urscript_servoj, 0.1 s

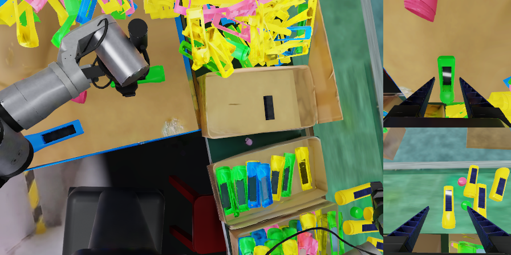R joints 5 -49 -59 -71 -27 71 -71, 133 -829 113, 18 -63 -76, -96 -28 0, 98. L joints -79 21 -61 -54 73 79 -63, 458 5 40, 2 -7 -100, 97 24 0, 65. Camera 297 27 853, 4 -26 -96, 7 -96 27
servoj([0.0795, -0.8615, -1.0251, -1.2468, -0.4760, 1.2330, -1.2319]) # right
rq_move(14) # right
servoj([-1.3741, 0.3701, -1.0579, -0.9449, 1.2707, 1.3740, -1.0920]) # left
rq_move(95) # left

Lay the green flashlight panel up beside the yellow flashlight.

rq_move(13) # right
servoj([-1.3580, 0.3453, -1.0690, -0.9014, 1.2609, 1.3453, -1.0700]) # left
rq_move(96) # left
